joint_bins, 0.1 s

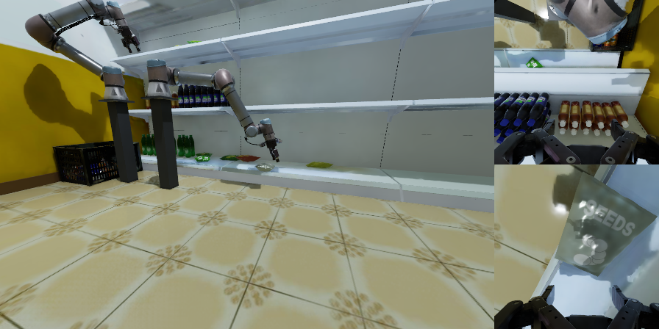R joints 15 6 54 -167 -87 -12, 345 -936 -897, 12 -27 -95, 88 47 -2, 87. L joints 50 -146 113 -78 -72 -36, 262 271 -36, 47 1 -88, 0 100 1, 87. Camera -991 -1208 -608, 91 35 -23, 36 -93 0

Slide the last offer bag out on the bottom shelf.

128 128 124 137 128 119 254 128 128 128 128 128 128 255
